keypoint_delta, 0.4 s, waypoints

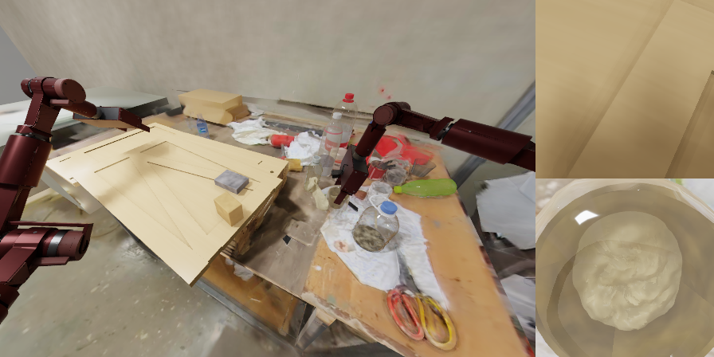R 266 458 469, -14 99 4, 30 1 95, 89. L -549 307 687, 4 67 74, 100 1 -6, 91. Base. Camera 529, 0 64 77, 100 0 0

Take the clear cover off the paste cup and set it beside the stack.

R504476501505500509501499491 L500500500505500500496500501
